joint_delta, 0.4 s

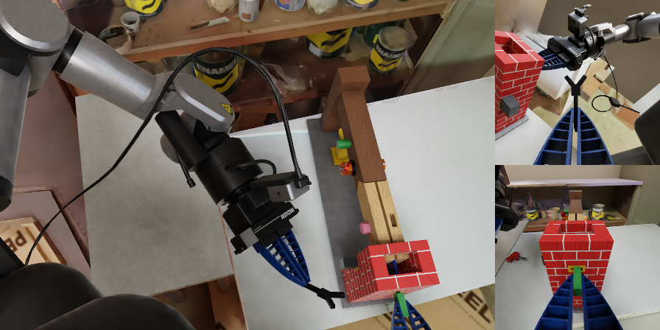R joints 14 -79 19 -127 -3 -13 -43, 344 -158 135, 62 74 -27, 77 -64 0, 9. L joints -76 68 -100 -105 14 -46 15, 269 -14 171, -20 -97 -16, -86 10 51, 6. Camera 152 -21 775, 29 28 -91, 69 -72 0

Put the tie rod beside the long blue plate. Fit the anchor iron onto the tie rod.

R489503509501501505502491 L500500500500500500500494
